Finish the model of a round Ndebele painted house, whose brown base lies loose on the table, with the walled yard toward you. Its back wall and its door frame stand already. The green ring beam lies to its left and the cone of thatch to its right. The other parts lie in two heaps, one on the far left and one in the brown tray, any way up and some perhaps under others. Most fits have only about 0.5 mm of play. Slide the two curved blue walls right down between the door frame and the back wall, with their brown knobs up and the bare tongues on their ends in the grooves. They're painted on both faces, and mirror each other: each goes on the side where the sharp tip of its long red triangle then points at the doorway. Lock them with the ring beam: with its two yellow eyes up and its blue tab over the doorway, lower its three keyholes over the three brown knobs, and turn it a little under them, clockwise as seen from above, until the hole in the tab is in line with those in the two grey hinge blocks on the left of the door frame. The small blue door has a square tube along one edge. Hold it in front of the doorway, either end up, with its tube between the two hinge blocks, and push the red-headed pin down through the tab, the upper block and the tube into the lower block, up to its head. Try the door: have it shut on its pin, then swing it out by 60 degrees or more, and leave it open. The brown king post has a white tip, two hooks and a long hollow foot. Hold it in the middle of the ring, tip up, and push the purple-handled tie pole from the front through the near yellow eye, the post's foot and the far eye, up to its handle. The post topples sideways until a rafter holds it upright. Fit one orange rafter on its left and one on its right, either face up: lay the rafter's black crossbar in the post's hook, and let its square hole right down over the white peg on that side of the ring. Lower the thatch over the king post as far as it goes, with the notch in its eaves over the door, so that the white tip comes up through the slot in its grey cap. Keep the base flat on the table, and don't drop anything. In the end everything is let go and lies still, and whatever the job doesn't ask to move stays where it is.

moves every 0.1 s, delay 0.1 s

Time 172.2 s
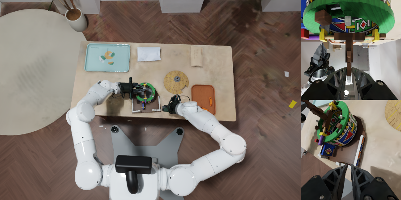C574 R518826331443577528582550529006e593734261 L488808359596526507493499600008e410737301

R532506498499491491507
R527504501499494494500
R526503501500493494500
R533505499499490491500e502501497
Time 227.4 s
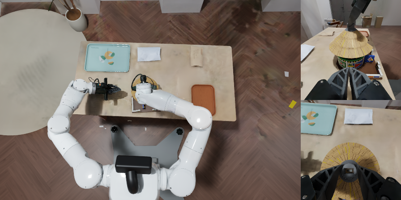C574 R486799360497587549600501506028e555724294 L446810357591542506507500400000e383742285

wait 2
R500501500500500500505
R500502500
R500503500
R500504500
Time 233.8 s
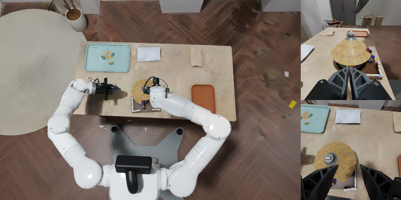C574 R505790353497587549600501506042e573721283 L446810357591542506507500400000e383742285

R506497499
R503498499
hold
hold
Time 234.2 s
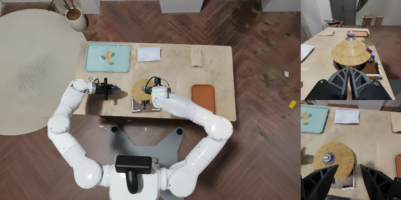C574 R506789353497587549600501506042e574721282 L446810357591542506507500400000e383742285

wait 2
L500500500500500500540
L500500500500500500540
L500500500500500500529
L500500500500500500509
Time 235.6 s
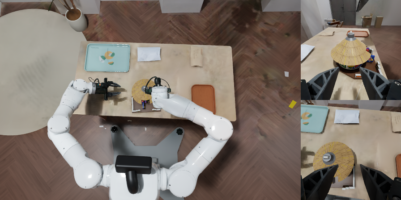C574 R506789352497587548600501506042e574721282 L446810357591542506507500400039e383742285

hold
hold
hold
hold
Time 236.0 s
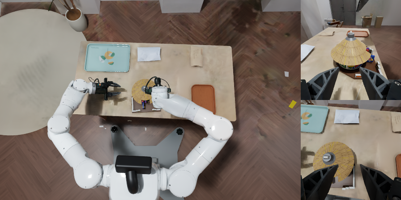C574 R506789352497587548600501506042e574721282 L446810357591542506507500400039e383742285

done
